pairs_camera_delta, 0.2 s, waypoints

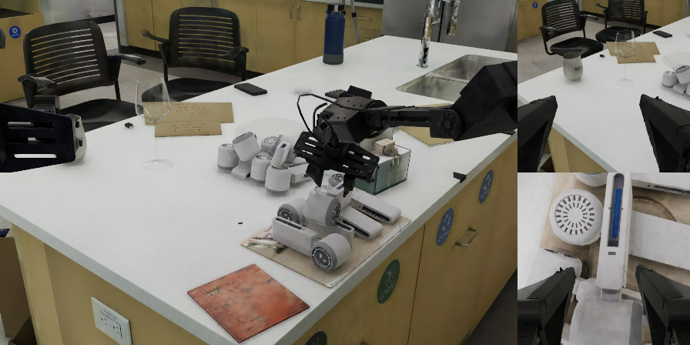R 141 27 1060, 10 52 85, 89 34 -31, 46. L -252 -66 585, -11 -44 89, 99 0 12, 63. Camera 577, 0 -91 -42

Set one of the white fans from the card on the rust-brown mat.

R: position x=+5 y=+16 z=+22 rotation rx=+0.1 ry=+0.5 rz=+0.4 grip=+1 | L: position x=+0 y=+0 z=+0
